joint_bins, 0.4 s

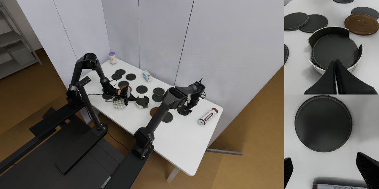R joints -17 129 -102 1 64 -103, 442 -415 55, 0 -2 -100, 100 -5 0, 99. L joints -46 119 -36 8 -51 1, 279 -31 48, 49 -71 -50, -82 -57 0, 0. Camera -265 -489 890, 54 39 -74, 59 -81 0

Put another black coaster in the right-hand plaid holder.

128 130 130 128 123 128 255 128 128 128 128 128 128 0
